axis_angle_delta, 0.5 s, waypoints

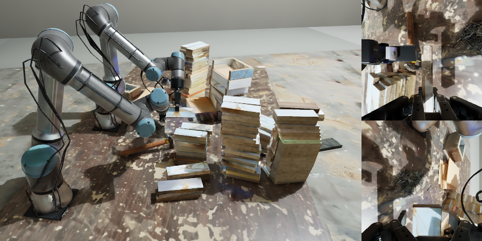R 357 222 154, -10 76 -64, -9 64 77, 79. L 426 256 151, 8 -64 -76, -10 76 -65, 19. Camera 613 -978 819, -12 85 -51, 99 14 0

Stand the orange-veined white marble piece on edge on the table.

right position: 2.1 -5.3 2.8; rotation: -0.96 0.00 -0.29 6.7; gripper: 7.9
left position: -1.8 0.7 -3.2; rotation: 0.40 -0.27 -0.88 31.6; gripper: 0.0
